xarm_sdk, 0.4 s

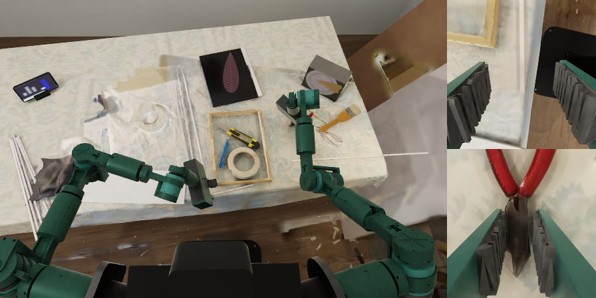R 621 -337 18, 23 -27 -93, -76 -65 1, 19. L 308 29 61, 6 -26 -96, -97 -24 0, 47. Camera 2 -15 1155, 40 -1 -92, -1 -100 1
right.set_servo_cartesian([621.0, -336.8, 18.0, 179.6, -20.8, -49.1])
right.set_gripper_position(203)
left.set_servo_cartesian([308.2, 29.0, 60.9, -179.9, -15.6, -76.3])
left.set_gripper_position(503)

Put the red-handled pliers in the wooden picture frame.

right.set_servo_cartesian([621.7, -338.4, 44.5, 179.8, -21.1, -49.0])
right.set_gripper_position(43)
left.set_servo_cartesian([308.1, 28.8, 61.1, -179.9, -15.6, -76.3])
left.set_gripper_position(496)
